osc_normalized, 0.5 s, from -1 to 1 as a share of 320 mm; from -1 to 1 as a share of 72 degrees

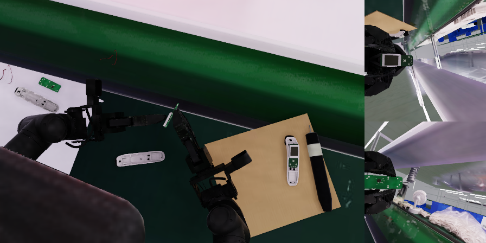R 326 3 180, 61 78 17, 31 -3 -95, 28. L 299 31 173, 46 -88 14, -26 1 97, 35. Camera 175 -85 945, 18 8 -98, 42 -91 0

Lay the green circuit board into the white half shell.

[0.001, -0.001, 0.001, 0.000, 0.000, 0.000, 0.99, 0.000, 0.001, 0.003, 0.002, 0.001, -0.005, 1.00]
